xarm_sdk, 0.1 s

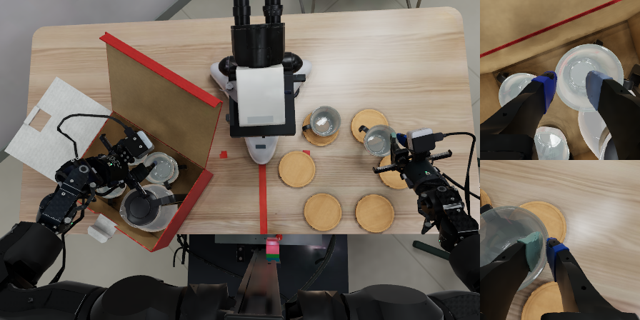R 316 -307 92, 79 18 -59, 23 -97 1, 6. L 260 264 133, 32 -37 -87, -79 -61 -3, 27. Camera 143 -4 926, 14 7 -99, 1 -100 -7
right.set_servo_cartesian([316.2, -306.5, 92.4, 178.6, -53.9, 14.3])
right.set_gripper_position(47)
left.set_servo_cartesian([259.8, 264.2, 133.5, -177.9, -29.4, -53.6])
left.set_gripper_position(232)

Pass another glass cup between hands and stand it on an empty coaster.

right.set_servo_cartesian([319.4, -311.4, 90.6, 178.8, -54.1, 12.7])
right.set_gripper_position(0)
left.set_servo_cartesian([261.6, 270.1, 132.2, -177.9, -29.4, -52.2])
left.set_gripper_position(228)
